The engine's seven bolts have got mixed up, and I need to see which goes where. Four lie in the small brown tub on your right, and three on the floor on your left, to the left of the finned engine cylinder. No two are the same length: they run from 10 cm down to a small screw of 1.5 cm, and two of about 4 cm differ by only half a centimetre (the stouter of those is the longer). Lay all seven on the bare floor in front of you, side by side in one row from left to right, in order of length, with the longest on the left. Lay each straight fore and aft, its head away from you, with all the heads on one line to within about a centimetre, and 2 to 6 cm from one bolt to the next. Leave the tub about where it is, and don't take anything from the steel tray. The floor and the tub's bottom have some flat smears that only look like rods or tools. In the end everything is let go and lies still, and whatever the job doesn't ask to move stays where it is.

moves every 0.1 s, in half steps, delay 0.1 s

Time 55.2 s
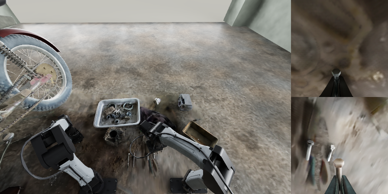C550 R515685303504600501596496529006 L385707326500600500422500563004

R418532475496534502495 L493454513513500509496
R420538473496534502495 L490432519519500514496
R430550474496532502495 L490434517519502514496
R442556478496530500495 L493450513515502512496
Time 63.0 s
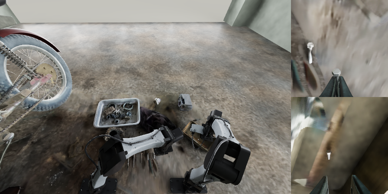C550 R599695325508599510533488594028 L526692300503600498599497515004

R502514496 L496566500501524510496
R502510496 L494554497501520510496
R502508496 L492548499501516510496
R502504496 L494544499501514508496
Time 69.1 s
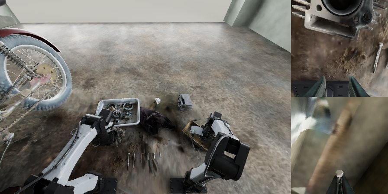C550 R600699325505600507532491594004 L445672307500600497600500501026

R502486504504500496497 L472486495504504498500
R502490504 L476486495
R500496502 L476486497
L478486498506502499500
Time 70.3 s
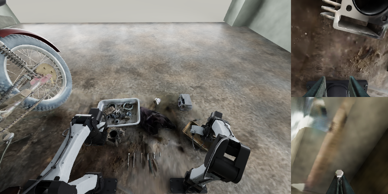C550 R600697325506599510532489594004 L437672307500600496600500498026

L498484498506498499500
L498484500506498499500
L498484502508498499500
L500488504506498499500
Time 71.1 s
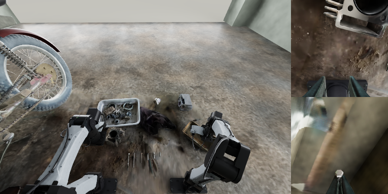C550 R600697325506599510532489594004 L436670307500600498600500499026

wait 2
R498474500500510500497
R494448499500520502497
R492424503500530500497
R489414509504536498497
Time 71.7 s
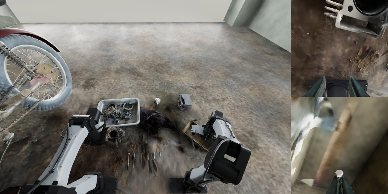C550 R599693323505600507537492592004 L436670307500600498600500499026

R468432501502538498497
R451448491502540500497
R435470483500540500497
R430482480502542500497
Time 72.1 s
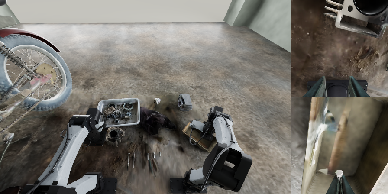C550 R593682322506600506552492585004 L436670307500600498600500499026

R425500472498544502497
R422518459493546505497
R422528457491546507497
R422528457491548505497
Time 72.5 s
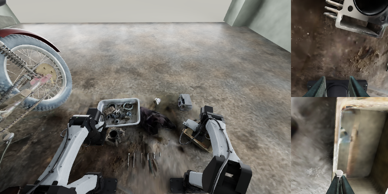C550 R580680319507600506566491574004 L436670307500600498600500499026

R422526457493548505497
R422524457493548505497
R422524455493548505497
R424526456493550505497
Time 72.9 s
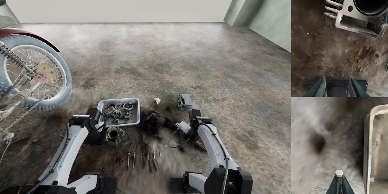C550 R567682314506600504579493561004 L436670307500600498600500499026

R424528456491550505497
R424528456491550505497
R424530456491550505497
R427532454493552505497
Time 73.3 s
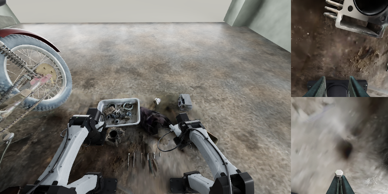C550 R555684308505600502589494545004 L436670307500600498600500499026

R428540456493552505497
R430546458493552505497
R438558463493550505497
R449562466491548505497
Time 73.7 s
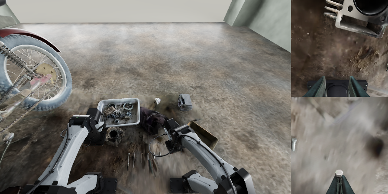C550 R543689303503600502596497527004 L436670307500600498600500499026

R471554471490538503497
R485554474488532501497
R490552477490526499497
R492554477490522497497
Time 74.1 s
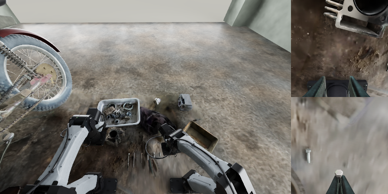C550 R537695301499600503600501509004 L436670307500600498600500499026

R496542477488516497497
R500538480488512497497
R502536484490508497497
R504538482490506497497
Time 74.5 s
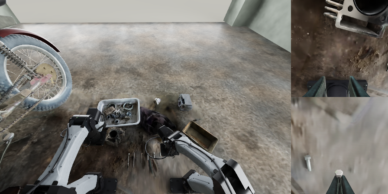C550 R535699301499600502600501500004 L436670307500600498600500499026

R504538480490504497497
R504532480490502497497
R504532482490500497497
R504534482490500497497
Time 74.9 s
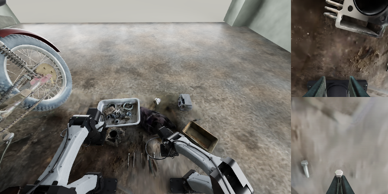C550 R535702301499600502600502498004 L436670307500600498600500499026

R504532482490500497497
R506526481490500495497
R504520482490500497497
R504520482490498497497
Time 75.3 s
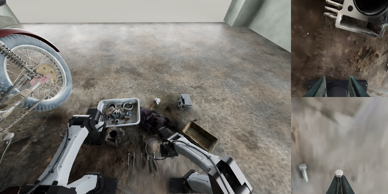C550 R535704301498600502600502497004 L436670307500600498600500499026

R504520482490498497497
R504520482490498495497
R504516486492498497497
R501508492
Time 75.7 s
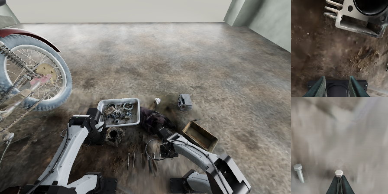C550 R536706299500600499600500498004 L436670307500600498600500499026

R500504496
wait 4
R502500504
R501498508
R501498508
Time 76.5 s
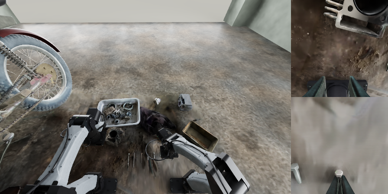C550 R536706298500600497600500498004 L436670307500600498600500499026

R499496510
R499496510
R497496510
R497496510
R497496510
R499496510
R499496510
R499490510
R497486510
R497484510
R496484514
R496486514
R494490515
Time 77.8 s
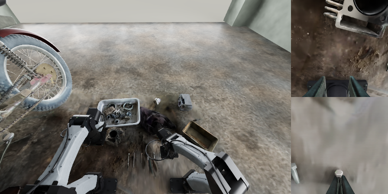C550 R536707298501600497600499498004 L436670307500600498600500499026

R494492515
R496496516
R496496514
R496496514
R497496512
R497496512
R496496514
R497496512
R497496512
R497496512
R494486517508500505497
R490478521513500507497
R489474523515500508497
R489472523517500510497
R494478519513502507497
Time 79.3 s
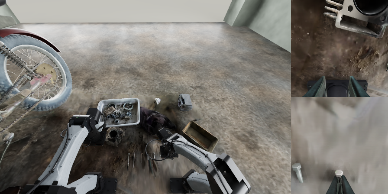C550 R535706299499600499600501498004 L436670307500600498600500499026

R496482516510502505497
R497486512506500503497
R497486512506500503497
R497486512506502503497
R499486512506502503497
R497488512506500503497
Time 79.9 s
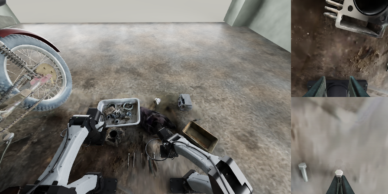C550 R535705300497600502600503498004 L436670307500600498600500499026

R497488512
R497492510
R497492510
R499494508
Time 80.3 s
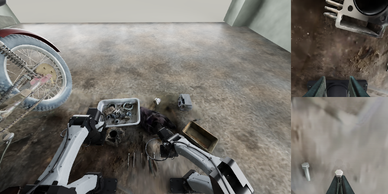C550 R535704300496600503600504499004 L436670307500600498600500499026

R499496506
hold
hold
hold
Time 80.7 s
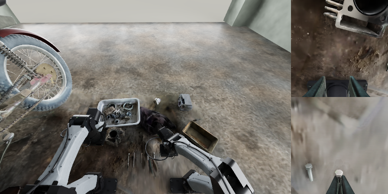C550 R534703301496600504600504499004 L436670307500600498600500499026

hold
R504506496496500498497
R505512494494500495497
R505516492492500495497
R505516492492500495497
R507518489491500493497
R507522487489500493497
R507520489489500493497
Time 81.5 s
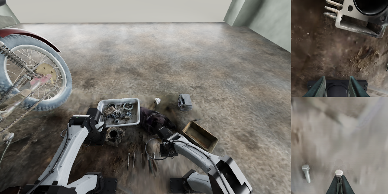C550 R535704301497600502600503499004 L436670307500600498600500499026

R505514490492500495497
R505510494494500495497
R502508496
R502508496
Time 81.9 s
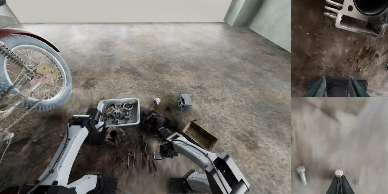C550 R535705300499600500600501499004 L436670307500600498600500499026

R502508496
R502506496
R502504496
hold
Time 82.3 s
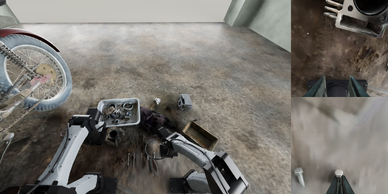C550 R535706300500600498600500499004 L436670307500600498600500499026

hold
R500502498500500500525
R500502498500500500525
R500502498500500500516
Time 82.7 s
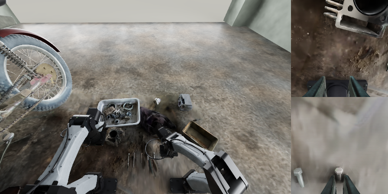C550 R535706300500600498600500499019 L436670307500600498600500499026

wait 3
R498486504508500505500
R493470511515500510500
R485446523528500519500
R483430528538500524500
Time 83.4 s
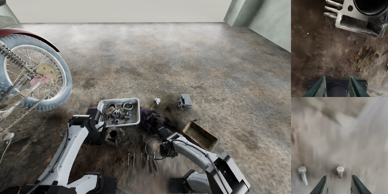C550 R535704301497600503600503499027 L436670307500600498600500499026

R475426511523502515500
R471432491504502502500
R461432486494502497500
R455430491494506497500
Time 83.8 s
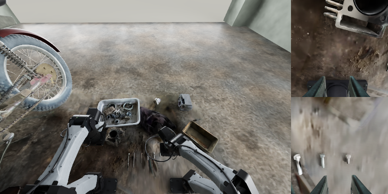C550 R532693301492599511600508500027 L436670307500600498600500499026

R457432489492508497500
R457434487490508495500
R459436488490508495500
R459440489492506497500
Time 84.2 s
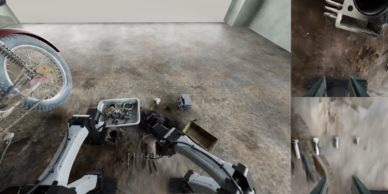C550 R526682298497600504600503500027 L436670307500600498600500499026

R465450492494506499500
R467458490494506499500
R473468491496506500500
R477474491496504502500
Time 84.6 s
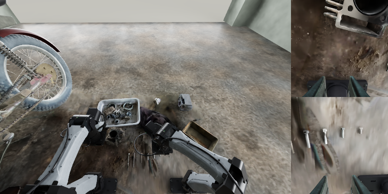C550 R522675297501600500600499498027 L436670307500600498600500499026

R485482494
R488488497
R489492495
R490494495
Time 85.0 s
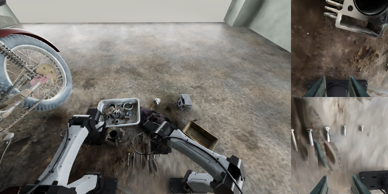C550 R520673296501600499600498497027 L436670307500600498600500499026

R490494495
R490494495
R492494495
R494496497
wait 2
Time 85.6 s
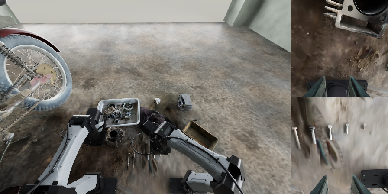C550 R519672296500600498600500497027 L436670307500600498600500499026

hold
hold
hold
hold
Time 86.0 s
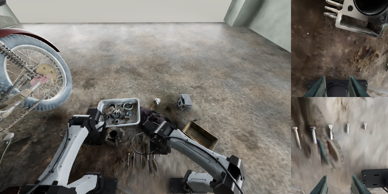C550 R519672296500600498600500497027 L436670307500600498600500499026

hold
hold
hold
hold
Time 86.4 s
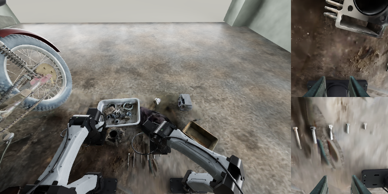C550 R519672296500600498600500497027 L436670307500600498600500499026

hold
hold
hold
hold
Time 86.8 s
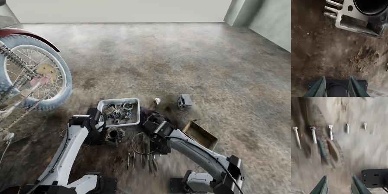C550 R519672296500600498600500497027 L436670307500600498600500499026

done
